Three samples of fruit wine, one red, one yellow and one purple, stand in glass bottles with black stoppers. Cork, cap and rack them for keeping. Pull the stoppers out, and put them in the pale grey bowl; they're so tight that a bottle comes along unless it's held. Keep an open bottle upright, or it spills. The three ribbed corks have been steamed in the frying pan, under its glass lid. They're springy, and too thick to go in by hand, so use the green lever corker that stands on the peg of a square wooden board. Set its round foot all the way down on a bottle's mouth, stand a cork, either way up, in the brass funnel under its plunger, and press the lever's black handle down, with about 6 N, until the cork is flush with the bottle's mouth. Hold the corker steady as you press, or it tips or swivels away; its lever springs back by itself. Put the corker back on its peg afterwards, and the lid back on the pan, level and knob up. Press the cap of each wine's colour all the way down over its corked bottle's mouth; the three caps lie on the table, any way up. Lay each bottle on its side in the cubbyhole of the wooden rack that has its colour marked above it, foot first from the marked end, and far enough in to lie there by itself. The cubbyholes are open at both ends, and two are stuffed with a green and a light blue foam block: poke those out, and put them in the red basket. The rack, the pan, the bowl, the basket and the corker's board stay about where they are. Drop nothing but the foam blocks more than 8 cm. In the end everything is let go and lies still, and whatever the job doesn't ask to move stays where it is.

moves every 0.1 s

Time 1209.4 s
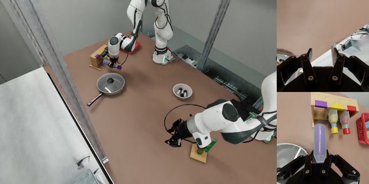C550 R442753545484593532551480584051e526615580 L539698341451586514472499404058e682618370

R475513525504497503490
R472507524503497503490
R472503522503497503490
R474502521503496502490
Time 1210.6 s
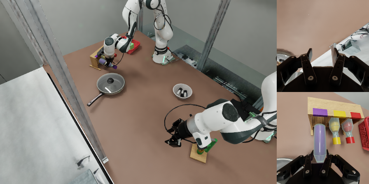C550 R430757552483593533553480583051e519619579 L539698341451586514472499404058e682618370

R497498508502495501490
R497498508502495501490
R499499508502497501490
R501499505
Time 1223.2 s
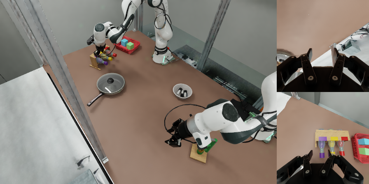C550 R413727556478591535551481584065e524615582 L539698341451586514472499404058e682618370

R533452487500498496500
R528464491500498496500
R521479495500499496500
R516491498500499496500
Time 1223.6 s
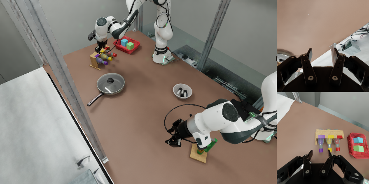C550 R418717553478591535551481584065e532612584 L539698341451586514472499404058e682618370

R512497499500499496500
R511498499500498496500
R510497499500498496500
R510497498500498496500
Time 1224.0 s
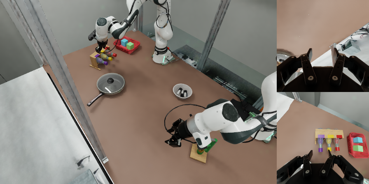C550 R419717553479591535551480584065e532612584 L539698341451586514472499404058e682618370

R509496499500499497500
R506495499
R503496500
R501498500
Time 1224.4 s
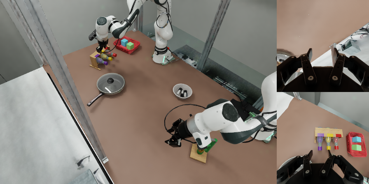C550 R421716553481592535549479584065e533612584 L539698341451586514472499404058e682618370

hold
hold
hold
hold
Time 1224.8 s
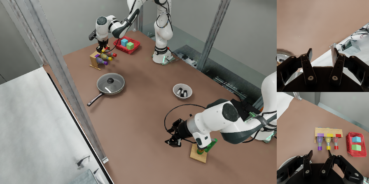C550 R421716553481592535549479584065e533612584 L539698341451586514472499404058e682618370

hold
hold
hold
hold
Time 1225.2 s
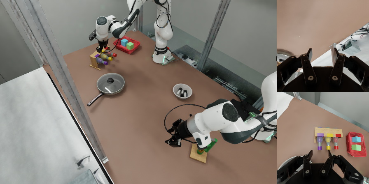C550 R422716553481592535549478584065e533612584 L539698341451586514472499404058e682618370

hold
hold
hold
hold
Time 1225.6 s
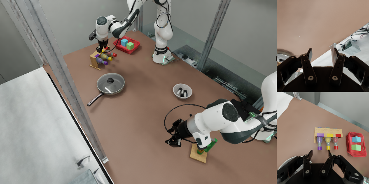C550 R422716553481592535549479584065e533612584 L539698341451586514472499404058e682618370

hold
hold
hold
hold
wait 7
done
